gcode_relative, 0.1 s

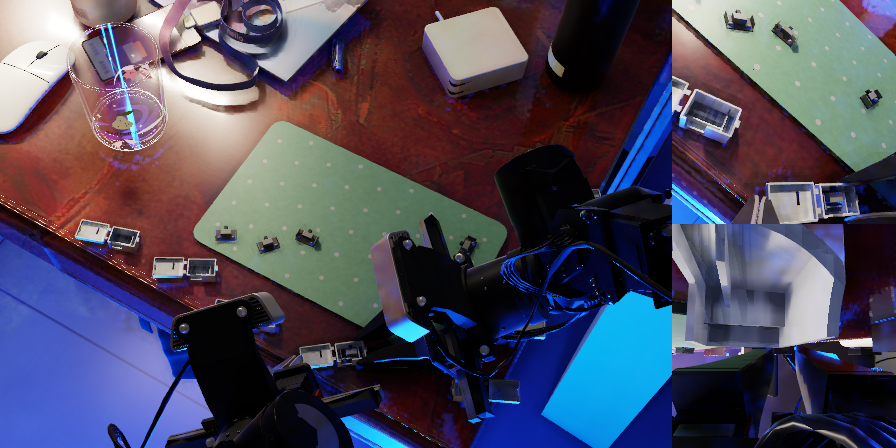R 305 -43 12, -16 84 -52, -98 -19 0, 15. L 287 16 11, 80 -20 -56, 9 -89 44, 0. Camera 0 1 704, 52 -2 -85, 1 -100 3

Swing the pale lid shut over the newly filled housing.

T1 G91 G1 X1.6 Y-1.0 Z0.8 A0.0 B-0.1 C-0.2 S5.4
T2 G91 G1 X0.1 Y0.1 Z3.6 A0.3 B0.1 C0.3 S0.0
